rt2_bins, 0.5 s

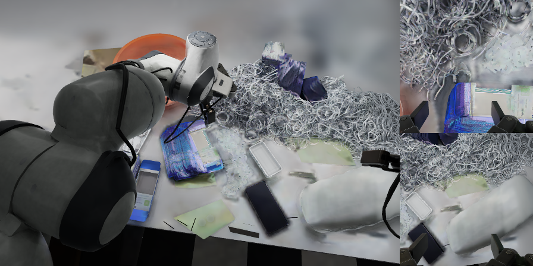R 399 -361 345, 33 -6 -94, -17 -98 0, 88. L 640 81 106, 2 -1 -100, -84 -54 -1, 88. Camera 152 30 898, 46 6 -89, 12 -99 0

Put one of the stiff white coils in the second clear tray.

0 128 128 128 128 128 128 1 129 124 111 129 128 127 0
